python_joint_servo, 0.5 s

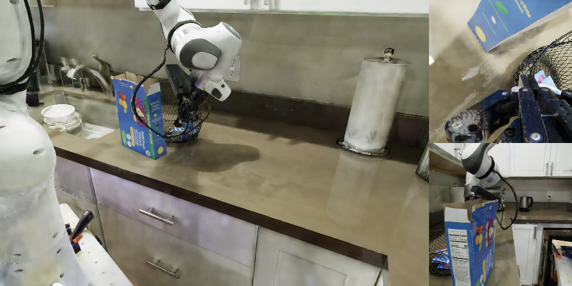R joints 2 10 9 -125 36 124 7, 490 208 97, -20 48 -85, 36 85 40, 4. Camera -29 -479 452, 63 63 -45, 71 -70 1
arm.servo_j([0.035, 0.177, 0.165, -2.181, 0.631, 2.160, 0.119])
arm.gripper.move(0.004)

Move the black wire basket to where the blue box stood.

arm.servo_j([0.035, 0.157, 0.163, -2.183, 0.618, 2.133, 0.141])
arm.gripper.move(0.000)
